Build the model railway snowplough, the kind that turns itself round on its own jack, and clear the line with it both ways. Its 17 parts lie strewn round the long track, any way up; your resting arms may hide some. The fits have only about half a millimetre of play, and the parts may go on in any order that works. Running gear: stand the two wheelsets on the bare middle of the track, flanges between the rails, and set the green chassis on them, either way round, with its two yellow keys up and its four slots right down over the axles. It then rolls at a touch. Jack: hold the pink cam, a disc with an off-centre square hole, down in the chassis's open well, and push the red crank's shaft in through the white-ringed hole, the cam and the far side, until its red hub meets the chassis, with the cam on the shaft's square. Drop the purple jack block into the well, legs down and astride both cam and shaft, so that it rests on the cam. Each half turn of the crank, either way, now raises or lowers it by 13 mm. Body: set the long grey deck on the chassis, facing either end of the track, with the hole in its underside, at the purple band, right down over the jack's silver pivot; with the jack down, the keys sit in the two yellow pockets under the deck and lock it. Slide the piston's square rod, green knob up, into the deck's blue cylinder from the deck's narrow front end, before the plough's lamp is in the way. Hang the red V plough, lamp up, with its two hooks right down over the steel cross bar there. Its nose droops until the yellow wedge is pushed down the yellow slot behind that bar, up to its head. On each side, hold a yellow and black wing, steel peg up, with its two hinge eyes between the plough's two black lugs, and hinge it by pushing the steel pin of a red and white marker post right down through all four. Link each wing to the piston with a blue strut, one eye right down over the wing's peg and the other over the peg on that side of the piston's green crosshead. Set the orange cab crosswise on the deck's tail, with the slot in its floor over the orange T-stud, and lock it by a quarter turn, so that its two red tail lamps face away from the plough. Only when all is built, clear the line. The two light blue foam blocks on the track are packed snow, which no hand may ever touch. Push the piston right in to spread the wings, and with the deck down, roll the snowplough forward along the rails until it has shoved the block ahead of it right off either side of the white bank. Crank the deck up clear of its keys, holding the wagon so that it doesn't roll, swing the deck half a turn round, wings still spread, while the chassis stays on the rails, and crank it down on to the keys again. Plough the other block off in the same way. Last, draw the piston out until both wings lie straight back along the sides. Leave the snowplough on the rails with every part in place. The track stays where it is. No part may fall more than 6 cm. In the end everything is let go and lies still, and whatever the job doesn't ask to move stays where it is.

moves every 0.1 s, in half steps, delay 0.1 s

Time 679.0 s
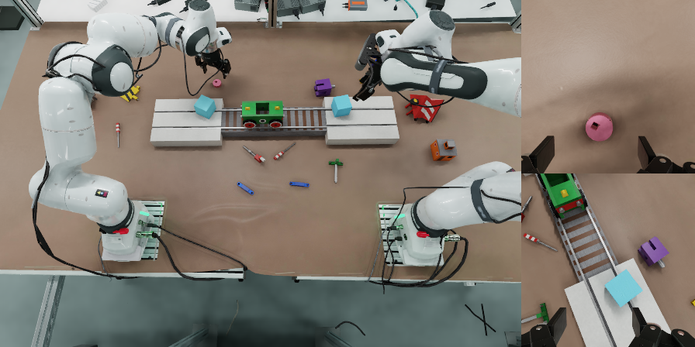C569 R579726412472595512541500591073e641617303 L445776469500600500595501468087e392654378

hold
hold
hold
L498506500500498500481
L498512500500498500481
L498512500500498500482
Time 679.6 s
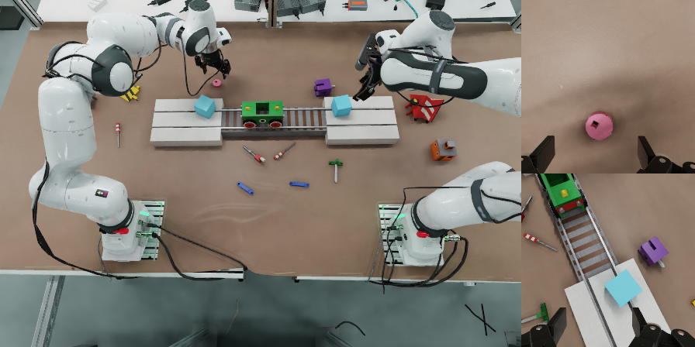C569 R579726412472595512541500591073e641617303 L445776469499600500595501469079e392653377

L500518500
L500520502500496500500
L502520504
L502524506
L502528508502496498500
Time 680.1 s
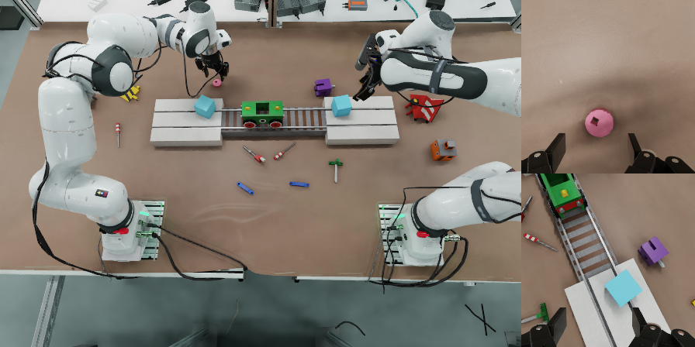C569 R579726412472595512541500591073e641617303 L445777467499600499596501470068e392654378

L504526510
L504530510
L504532512
L506532512
L506534514
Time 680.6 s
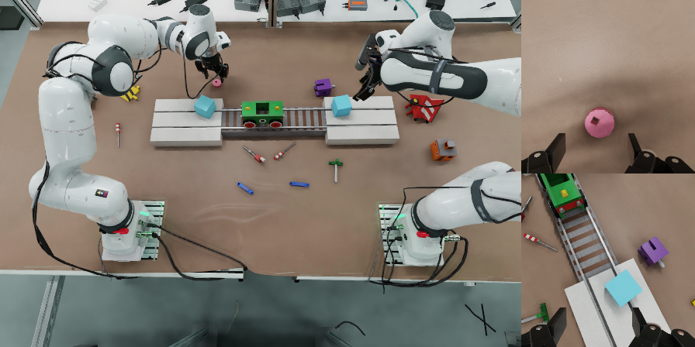C569 R579726412472595512541500591073e641617303 L444779467499600499596501472068e392654378

L506536514
L506534514
L506534514
L508534514
L508532514
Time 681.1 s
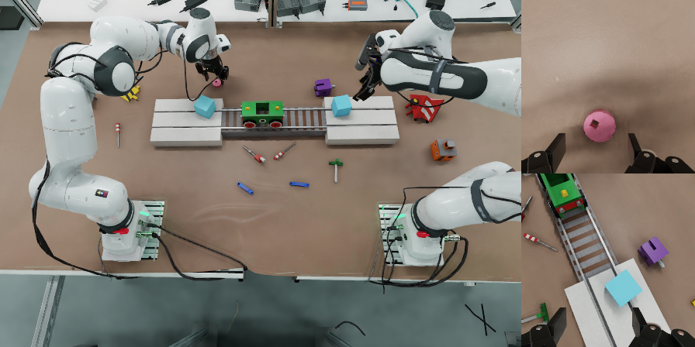C569 R579726412472595512541500591073e641617303 L444783466499600499596501472068e392655379

L508534516
L508536516
L508534516
L508528516
L508524518
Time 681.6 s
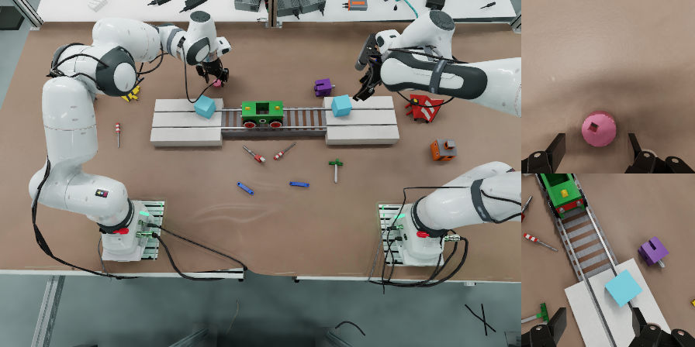C569 R579726412472595512541500591073e641617303 L444786466499600499596500472068e392657380

L508518518
L508516518
L508516518
L508516518
L508516516
